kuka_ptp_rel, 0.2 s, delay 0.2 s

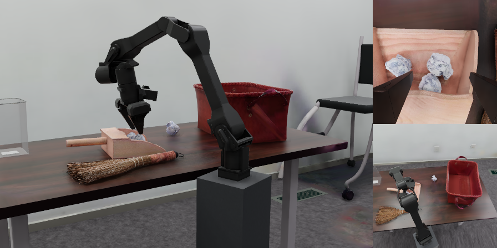R joints 3 116 93 -72 9 121, 365 -4 80, -8 -16 -98, -89 46 0, 78. Camera -568 901 338, 62 -76 -19, -78 -63 0

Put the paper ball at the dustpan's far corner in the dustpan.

PTP_REL {A1 -1.04, A2 0.59, A3 0.96, A4 0.47, A5 -0.23, A6 0.44}
GRIP(76.1)
